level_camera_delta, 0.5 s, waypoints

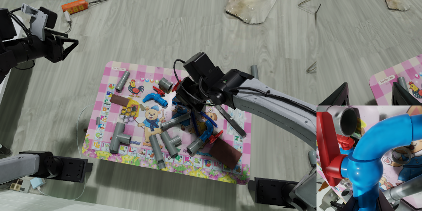R 34 644 212, -54 84 8, 68 49 -55, 17. L -303 511 370, 51 59 63, 83 -12 -55, 46. Camera 726, -5 96 29, 100 5 0

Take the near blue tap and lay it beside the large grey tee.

R427426494527461587483 L576536438531543484499
